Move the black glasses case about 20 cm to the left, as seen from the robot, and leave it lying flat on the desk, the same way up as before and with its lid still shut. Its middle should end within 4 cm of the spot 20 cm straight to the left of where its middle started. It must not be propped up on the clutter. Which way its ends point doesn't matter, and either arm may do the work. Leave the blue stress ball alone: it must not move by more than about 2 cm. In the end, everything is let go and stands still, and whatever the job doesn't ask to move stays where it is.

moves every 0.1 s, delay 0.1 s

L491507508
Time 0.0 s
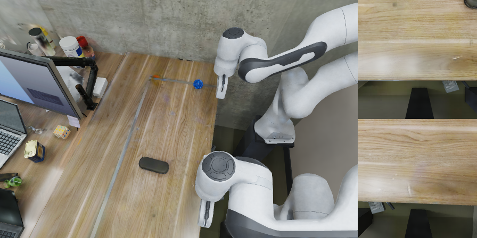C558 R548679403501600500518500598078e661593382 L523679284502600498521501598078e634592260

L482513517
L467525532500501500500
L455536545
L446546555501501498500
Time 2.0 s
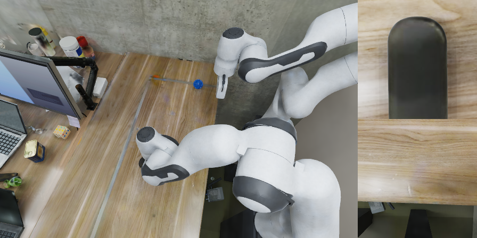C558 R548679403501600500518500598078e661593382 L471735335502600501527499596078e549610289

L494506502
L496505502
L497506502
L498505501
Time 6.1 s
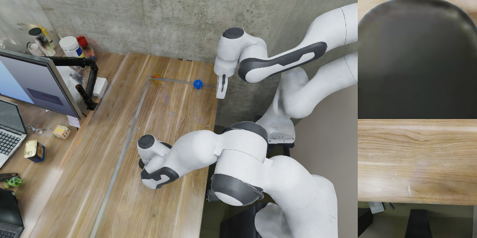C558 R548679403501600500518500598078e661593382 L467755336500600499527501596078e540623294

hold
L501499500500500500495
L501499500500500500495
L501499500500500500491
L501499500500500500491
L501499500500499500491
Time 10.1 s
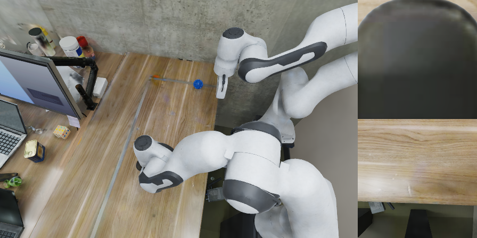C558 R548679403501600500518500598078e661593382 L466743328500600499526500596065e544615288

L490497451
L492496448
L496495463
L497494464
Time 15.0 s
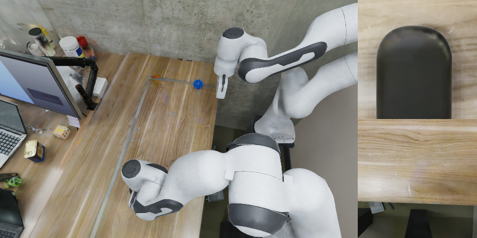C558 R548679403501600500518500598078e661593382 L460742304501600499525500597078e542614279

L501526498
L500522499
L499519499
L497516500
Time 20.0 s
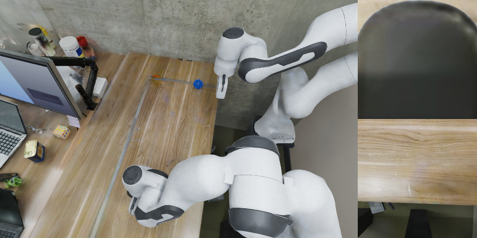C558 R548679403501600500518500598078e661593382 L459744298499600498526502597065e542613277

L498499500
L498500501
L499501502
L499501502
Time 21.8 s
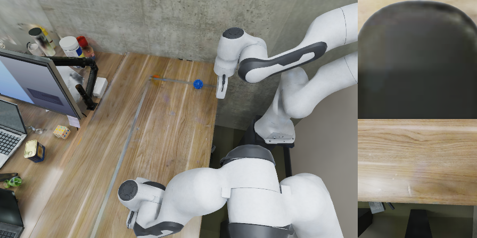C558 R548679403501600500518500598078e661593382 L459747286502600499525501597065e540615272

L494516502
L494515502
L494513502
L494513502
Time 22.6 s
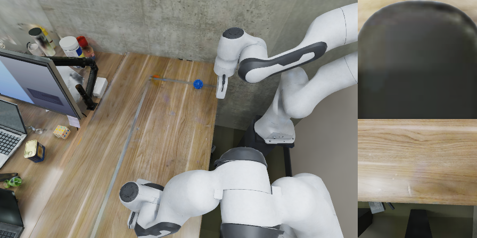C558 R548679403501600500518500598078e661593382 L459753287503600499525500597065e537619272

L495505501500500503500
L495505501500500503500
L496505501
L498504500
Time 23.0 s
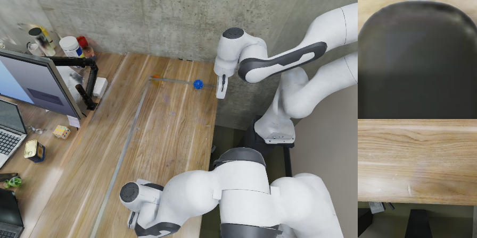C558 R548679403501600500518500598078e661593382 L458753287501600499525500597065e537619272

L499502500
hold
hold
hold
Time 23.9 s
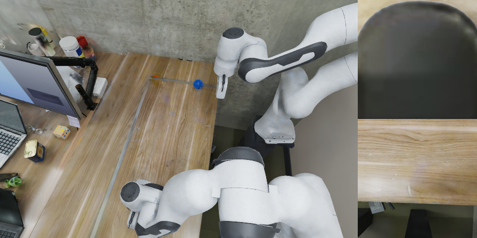C558 R548679403501600500518500598078e661593382 L457754287500600499526501597073e536620273

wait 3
L501491500
L501481500
L503461500
L507443499
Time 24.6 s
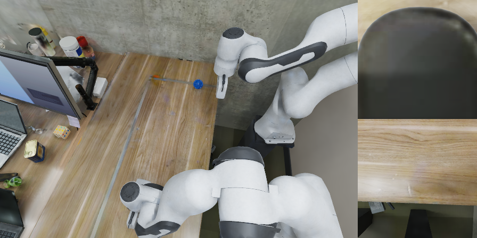C558 R548679403501600500518500598078e661593382 L456753287499600499525501597078e537619273

L514432498
L522429497
L528439497500501497500
L532451496500501497500
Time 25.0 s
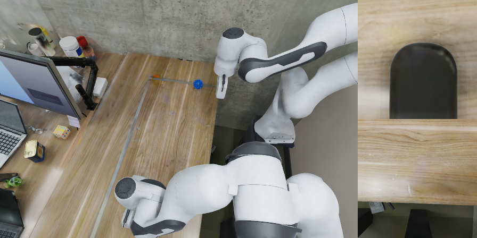C558 R548679403501600500518500598078e661593382 L455737287497600499525502597078e544611273

L529469496500500496500
L524483497500500496500
L519492498500500496500
L516496498500500497500
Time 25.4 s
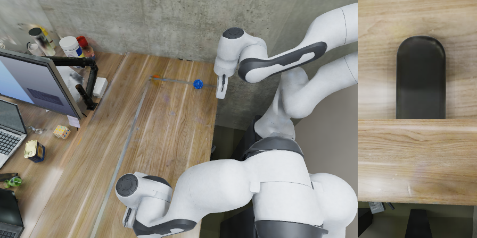C558 R548679403501600500518500598078e661593382 L458728286497600499525502597078e551604272

L514496498500500497500
L513495499
L511495499
L508495498
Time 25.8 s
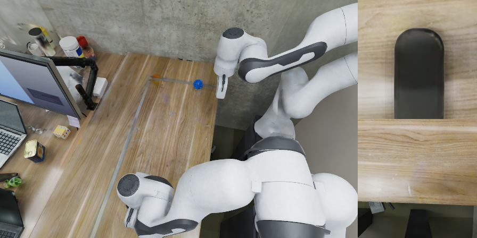C558 R548679403501600500518500598078e661593382 L461728286499600499526502597078e552603272

L504496498
L502498498
hold
hold
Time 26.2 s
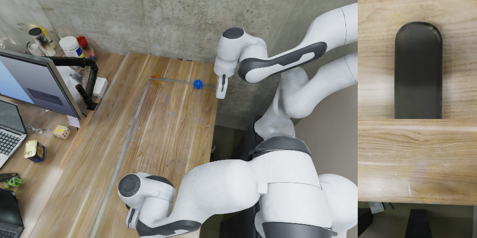C558 R548679403501600500518500598078e661593382 L463726286500600499525501597078e553602271

L499502500
L498502500
L498502500
L498502500
L498502500
L498502500
L498502500
L498502500
L498502500
L498501500
L498501500
L497500500
L497500500
L497500500
hold
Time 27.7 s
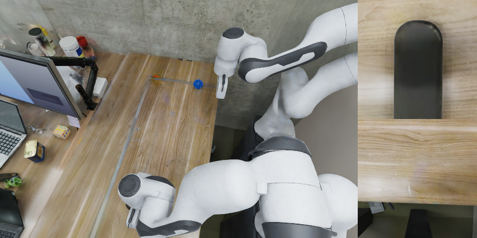C558 R548679403501600500518500598078e661593382 L463727286500600499525501597078e553602271

hold
hold
hold
hold
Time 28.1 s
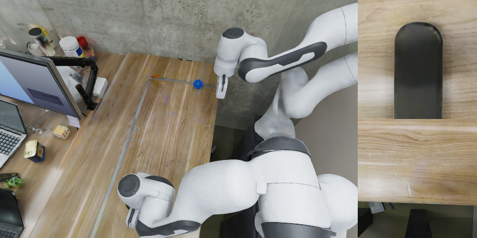C558 R548679403501600500518500598078e661593382 L462727286500600499525501597078e553602271

done
